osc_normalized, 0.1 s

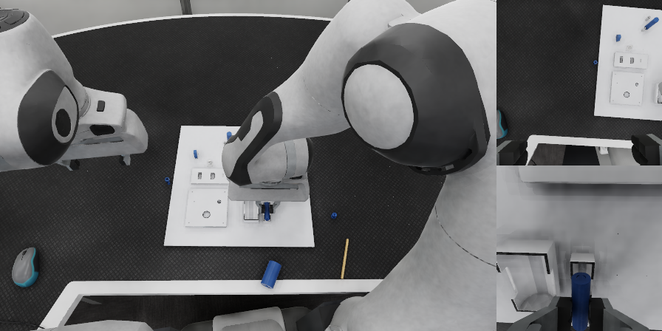R 306 -84 42, -46 8 -88, -15 -99 -1, 12. L 330 240 311, -2 0 -100, -3 -100 0, 78. Camera -11 13 809, 51 -8 -86, -14 -99 0

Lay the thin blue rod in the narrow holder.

[0.001, 0.001, -0.008, 0.000, 0.000, 0.000, 1.00, 0.000, 0.000, 0.000, 0.000, 0.000, 0.000, -1.00]
